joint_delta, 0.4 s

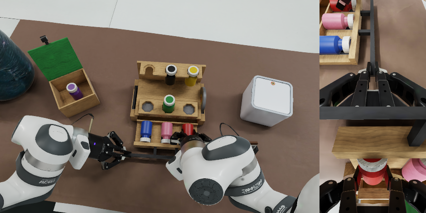R joints 21 5 20 -141 -89 156 -61, 431 -61 45, 63 4 -77, -6 100 1, 42. L joints -41 -13 15 -162 -85 141 138, 321 149 39, 4 -74 -67, -100 -5 0, 11. Camera 181 24 777, 42 4 -91, 13 -99 1

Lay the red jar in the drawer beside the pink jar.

R498500502500500500500522 L500500500500500500500489
